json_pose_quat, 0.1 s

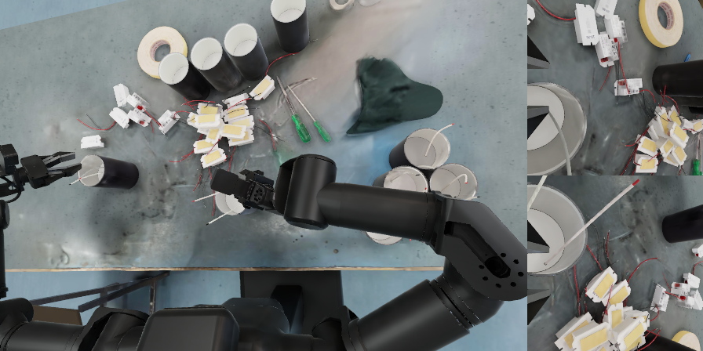R 352 -15 192, 28 59 -76, 91 -42 1, 36. L 461 531 192, 37 -53 -76, -82 -58 0, 36. Camera 284 -228 909, 12 20 -97, -6 -98 -21
{"right": {"position": [0.352, -0.015, 0.192], "rotation": [0.184, -0.791, -0.506, -0.292], "gripper": 0.036}, "left": {"position": [0.461, 0.531, 0.192], "rotation": [0.157, 0.833, -0.433, 0.306], "gripper": 0.036}}

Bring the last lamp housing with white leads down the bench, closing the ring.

{"right": {"position": [0.354, -0.011, 0.183]}, "left": {"position": [0.464, 0.527, 0.184], "rotation": [0.158, 0.834, -0.433, 0.304]}}
